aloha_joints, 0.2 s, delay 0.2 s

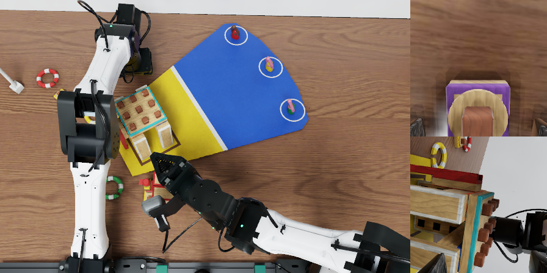R joints 65 85 35 33 16 -91, 228 115 176, 65 71 -27, 10 27 96, 49. L joints -6 146 126 -55 -3 -11, 548 215 17, 25 3 -97, 12 -99 0, 60. Camera 15 40 893, 36 -3 -93, 0 -100 3
[-0.097, 2.542, 2.191, -0.967, -0.050, -0.190, 0.60, 1.130, 1.489, 0.618, 0.584, 0.275, -1.583, 0.49]

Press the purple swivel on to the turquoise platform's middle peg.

[-0.097, 2.542, 2.190, -0.966, -0.050, -0.190, 0.17, 1.130, 1.489, 0.618, 0.584, 0.275, -1.583, 0.49]
